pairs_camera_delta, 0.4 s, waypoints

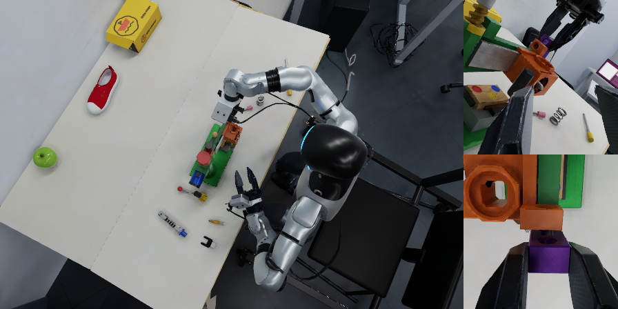R -10 -136 1050, -10 43 90, -90 -42 10, 22. L 36 57 1002, -28 -96 9, 79 -29 -54, 39. Camera 1159, 0 -24 -97

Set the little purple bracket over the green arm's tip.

R: position x=+0 y=+1 z=+6 rotation rx=+0.1 ry=-0.1 rz=+0.1 grip=-22 | L: position x=+0 y=+0 z=+0 rotation rx=+0.0 ry=-0.1 rz=+0.0 grip=+1
